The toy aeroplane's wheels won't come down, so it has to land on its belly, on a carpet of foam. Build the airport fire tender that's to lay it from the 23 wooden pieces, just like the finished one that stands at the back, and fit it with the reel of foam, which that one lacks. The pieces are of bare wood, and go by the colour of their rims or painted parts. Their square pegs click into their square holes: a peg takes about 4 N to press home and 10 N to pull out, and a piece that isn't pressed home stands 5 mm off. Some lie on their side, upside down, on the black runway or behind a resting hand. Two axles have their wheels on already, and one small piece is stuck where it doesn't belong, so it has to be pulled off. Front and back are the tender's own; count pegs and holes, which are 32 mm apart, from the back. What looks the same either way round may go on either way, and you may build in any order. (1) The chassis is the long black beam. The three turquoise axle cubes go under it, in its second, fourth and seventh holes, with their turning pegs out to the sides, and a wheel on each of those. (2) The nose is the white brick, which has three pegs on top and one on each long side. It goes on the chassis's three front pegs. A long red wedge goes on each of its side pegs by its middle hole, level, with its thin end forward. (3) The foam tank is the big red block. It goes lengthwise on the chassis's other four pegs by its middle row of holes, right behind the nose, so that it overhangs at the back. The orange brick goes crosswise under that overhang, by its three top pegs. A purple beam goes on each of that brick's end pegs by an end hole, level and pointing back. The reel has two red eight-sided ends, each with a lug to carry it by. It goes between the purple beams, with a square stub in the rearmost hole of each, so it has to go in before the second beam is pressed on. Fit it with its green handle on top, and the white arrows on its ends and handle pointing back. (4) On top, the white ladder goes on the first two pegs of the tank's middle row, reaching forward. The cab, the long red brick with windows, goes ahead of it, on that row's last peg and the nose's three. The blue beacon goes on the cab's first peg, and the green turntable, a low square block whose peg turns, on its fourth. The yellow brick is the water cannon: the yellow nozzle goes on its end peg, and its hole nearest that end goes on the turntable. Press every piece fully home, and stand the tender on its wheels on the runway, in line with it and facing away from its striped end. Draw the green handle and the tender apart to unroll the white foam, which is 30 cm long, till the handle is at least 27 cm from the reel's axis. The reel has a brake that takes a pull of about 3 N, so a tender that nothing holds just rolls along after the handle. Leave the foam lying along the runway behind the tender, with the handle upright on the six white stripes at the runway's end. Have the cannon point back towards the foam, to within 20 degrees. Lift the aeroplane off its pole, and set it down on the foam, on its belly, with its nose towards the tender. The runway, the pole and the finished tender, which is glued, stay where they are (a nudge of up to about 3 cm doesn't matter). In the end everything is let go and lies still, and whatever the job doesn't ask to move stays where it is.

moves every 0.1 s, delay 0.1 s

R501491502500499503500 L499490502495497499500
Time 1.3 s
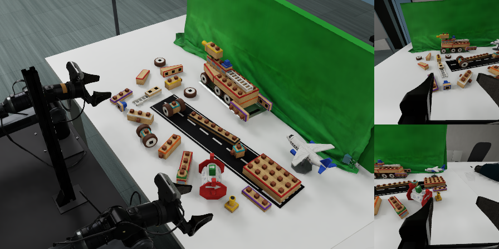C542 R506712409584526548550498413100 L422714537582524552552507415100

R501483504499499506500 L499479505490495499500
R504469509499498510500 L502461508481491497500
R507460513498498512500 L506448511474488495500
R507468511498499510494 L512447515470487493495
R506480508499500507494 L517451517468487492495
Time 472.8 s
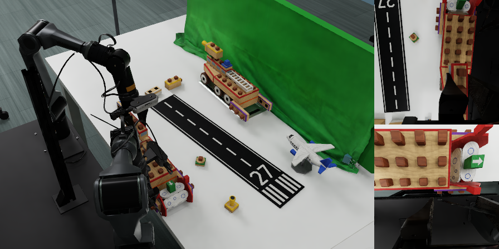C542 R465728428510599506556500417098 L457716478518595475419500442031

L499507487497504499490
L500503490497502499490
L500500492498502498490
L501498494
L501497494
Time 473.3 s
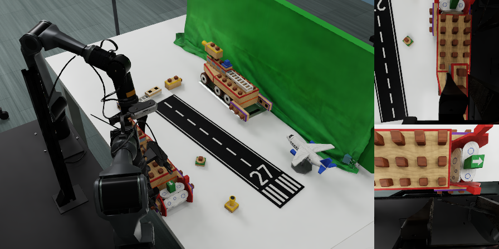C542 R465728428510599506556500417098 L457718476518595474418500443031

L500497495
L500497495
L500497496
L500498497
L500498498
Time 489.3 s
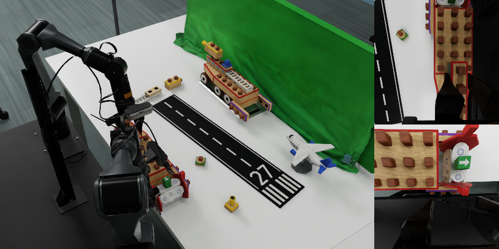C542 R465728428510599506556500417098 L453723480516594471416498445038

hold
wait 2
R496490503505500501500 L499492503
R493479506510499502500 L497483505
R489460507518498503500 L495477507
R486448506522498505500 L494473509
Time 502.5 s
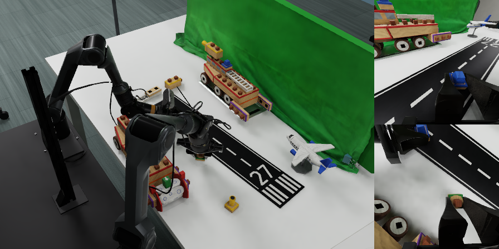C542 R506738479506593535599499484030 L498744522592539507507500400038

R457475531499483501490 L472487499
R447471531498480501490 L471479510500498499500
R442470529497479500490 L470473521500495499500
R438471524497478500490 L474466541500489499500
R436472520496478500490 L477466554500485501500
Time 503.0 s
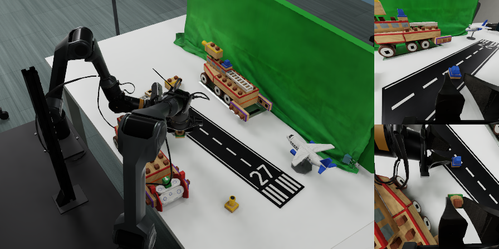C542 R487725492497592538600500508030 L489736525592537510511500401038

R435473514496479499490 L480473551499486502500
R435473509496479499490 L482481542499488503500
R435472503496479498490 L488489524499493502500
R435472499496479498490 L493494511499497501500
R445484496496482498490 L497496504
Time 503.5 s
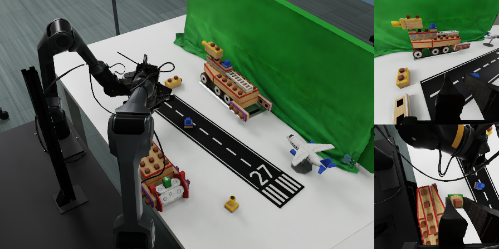C542 R459710499486592536592499539030 L482727542589538525527500404038

R456497494496485498490 L498497503
R473508494496491498490 L498497502
R487513496496495499490 L498497502
R495514497497497499490 L499498501
R497515498497498499490 L499500501
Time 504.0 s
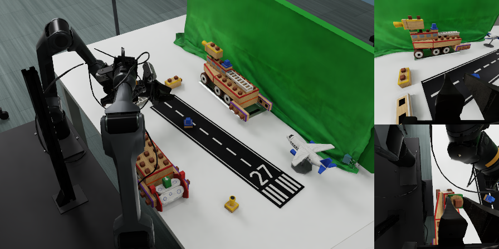C542 R443707498481593532584499554030 L482726542589538525527500404038

R498514498497499499490
R499512499
R500510498
R501509498
R501509498
R501509499
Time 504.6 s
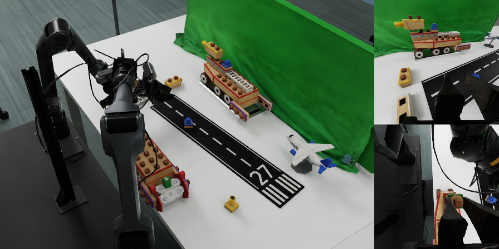C542 R443709497481593531584499555030 L482726542589538525527500404038

R501508499
R501505499
R501502500
hold
hold
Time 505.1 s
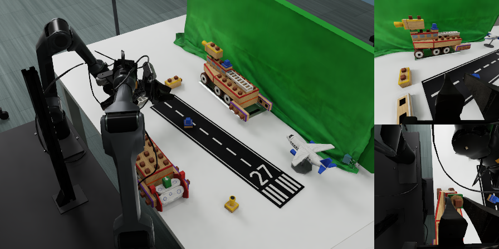C542 R443711497482594529584500555030 L482726542589538525527500404038

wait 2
R504496500
R508492500501502499490
R504495500501501499490
R502498499501500500490
R499500499
R498501499
R498501499500499501490
R497501499
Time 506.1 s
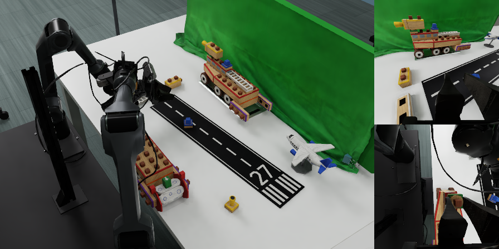C542 R443712497482594529584499554030 L482726542589538525527500404037

R497500499
R497500499
hold
hold
hold
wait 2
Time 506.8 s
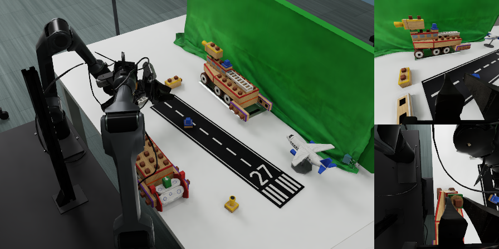C542 R443712497482594529584500555030 L482726542589538525527500404037

hold
R500500500
R500501500
R500502500
R500502500
R501502500
R501502500
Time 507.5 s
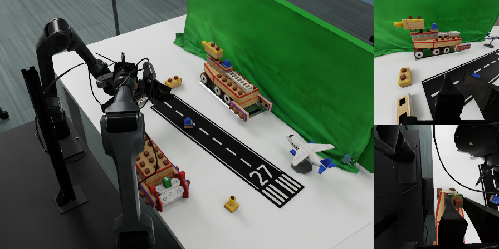C542 R442713497481594529584500555030 L482726542589538525527500404037

hold
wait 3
R500501500
R500503500
R500505500
R500506500
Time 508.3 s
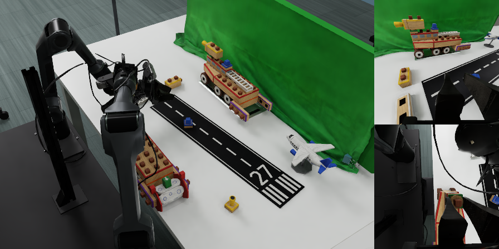C542 R442714497481594529583500555030 L482726542589538525527500404037

R500507499
R500508499
R501510498498500499490
R501511497497500499490
R502513496496500499490
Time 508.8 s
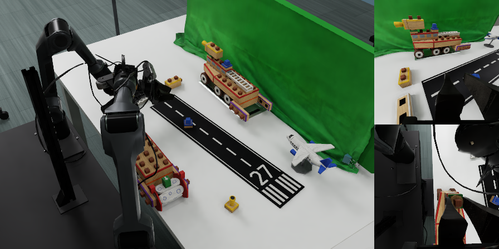C542 R442714497481593530583499555030 L482726542589538525527500404037

R502514495496500499490
R502516495495500499490
R502517494495500499490
R502515494495500499490
R501515494495499499490
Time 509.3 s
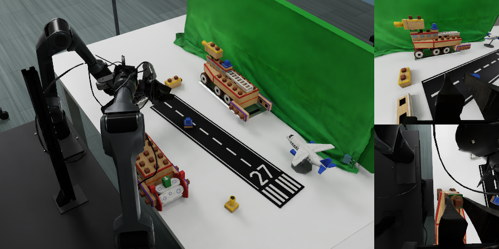C542 R442715497481593530584499555030 L482726542589538525527500404037

R501514494495499499490
R501514494495499499490
R501514494495499499490
R501513494495499499490
R501513495495499499490
R501512495495500499490
R501511496496500499490
R501511496496500499490
R501511496496500499490
R501511496496500499490
R501511496496500499490
R501510496496500499490
R502510496496500499490
R502510496496500499490
R502510496496500499490
R501510496496500499490
R501504498498500500490
R500498500500500500490
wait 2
R501499500500500500523
R501500500500500500523
R500499500500500500518
R500491503
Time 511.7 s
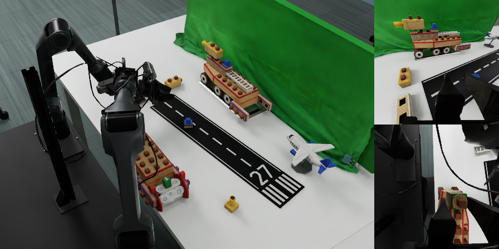C542 R442719495481595525583501556051 L482726542589538525527500404037

R500487505504501500500
R500488505504501500500
R500488504504501501500
R500490503503501500500
R500493503
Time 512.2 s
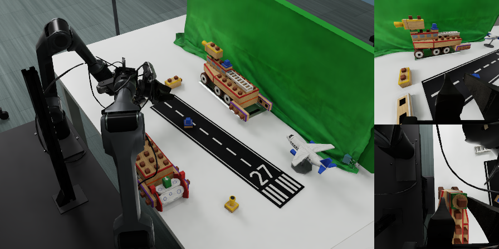C542 R442717496481595527583501556051 L482726542589538525527500404037

R500496502
hold
hold
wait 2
R503489497 L495500505494495501500
R505477493501499500500 L490501511488490501500
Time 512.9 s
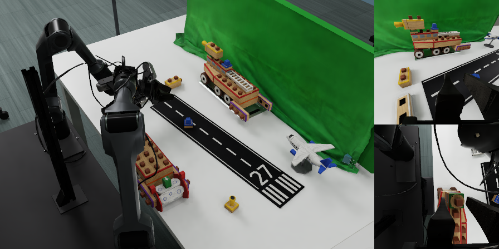C542 R443715496482594528583500555051 L482726543589538525528499404037

R519471502501504500500 L481503517477481502500
R533471514501509500500 L474506521468474503500
R552485528500515500500 L468508518460469502500
R562502537499518501500 L465509513456467500500
R567523537497520501500 L467507504453467498500
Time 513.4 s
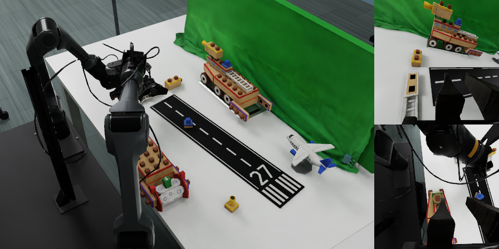C542 R456703505485592537590497544051 L472726549578552535558464427037

R568535534497519501500 L468505496451467497500
R566546527496518501500 L473504490456471497500
R564552523496517501500 L479501487461475496500
R560555517497516501500 L488499490475484497500
R558556512497514501500 L495497494485490497500
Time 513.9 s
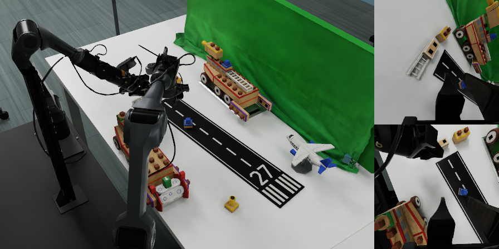C542 R480717516493593536598499522051 L461728547567568531574435481037

R548548507498512501500 L499497496491495498500
R538540504498509501500 L500496497493496499500
R522525502499505500500 L500496495492496498500
R510514501 L500496495491496498500
R504508500 L497492485480491496500
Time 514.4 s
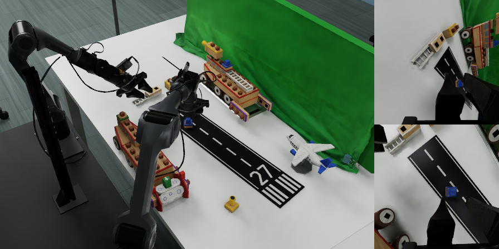C542 R496732519497594535600500508051 L459728545566570528574433495037

R502508499 L494490476469485494500
R502508499 L493484464458482492500
R502508499 L492480457452480491500
R502507498 L494473451450482491500
R502506498 L496468447449484490500
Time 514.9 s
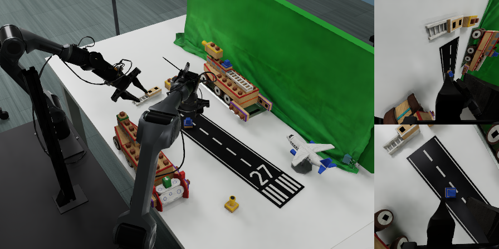C542 R496733519498594535600499508051 L455723534568573509563435543037

R501504499 L496460444449488491500
R501503499 L496454441449491491500
R500502499 L495450441451495491500
L493447442452498492500
L493452453462501493500
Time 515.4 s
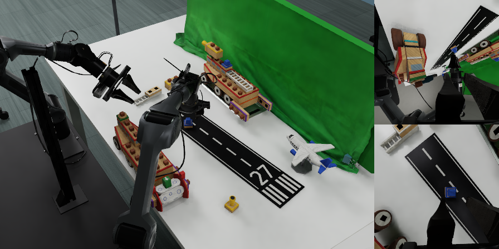C542 R497734519498594534600500508052 L453706510579556474544479587037

L493459462470502494500
L496473477482502496500
L499484488490502498500
L500491494495502499500
L501493496497502499500
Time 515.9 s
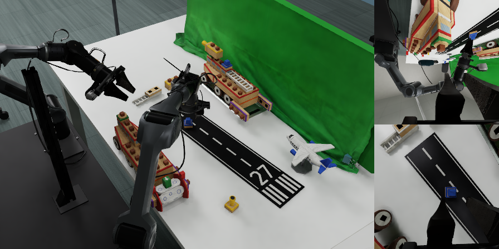C542 R497734519498594534600500508052 L451697502581544462543498590037

L501493496498502499500
L501493496498502499500
L501495496
L501497497
L500498499
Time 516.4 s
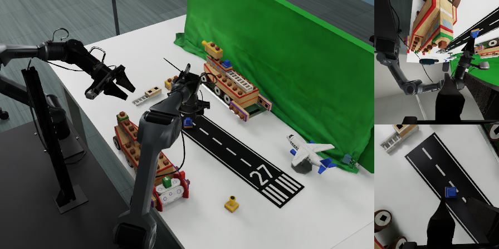C542 R497734519498594534600500508052 L451695501581543460544499590037

hold
hold
hold
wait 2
R500508503499501500500
R501515505
